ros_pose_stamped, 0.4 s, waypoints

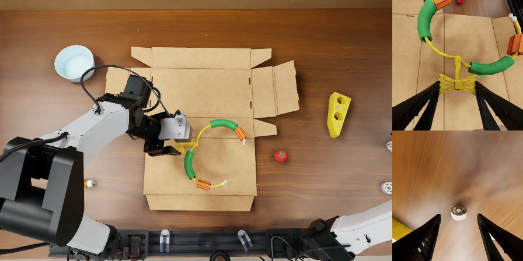R 260 -557 48, 4 -4 -100, -90 -43 -2, 64. L 262 79 64, -10 -60 -79, -99 7 7, 61. Camera 65 30 788, 30 0 -95, -1 -100 0
right_pose: {position: {x: 0.2604, y: -0.5568, z: 0.0484}, orientation: {x: 0.844, y: -0.535, z: 0.027, w: 0.008}}
right_gripper: {position: 0.0641}
left_pose: {position: {x: 0.2621, y: 0.0792, z: 0.0639}, orientation: {x: 0.652, y: -0.686, z: 0.195, w: 0.257}}
left_gripper: {position: 0.0608}

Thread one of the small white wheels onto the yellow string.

right_pose: {position: {x: 0.2574, y: -0.5519, z: 0.0250}, orientation: {x: 0.847, y: -0.532, z: 0.005, w: 0.004}}
right_gripper: {position: 0.0643}
left_pose: {position: {x: 0.2623, y: 0.0793, z: 0.0638}, orientation: {x: 0.652, y: -0.686, z: 0.195, w: 0.257}}
left_gripper: {position: 0.0501}
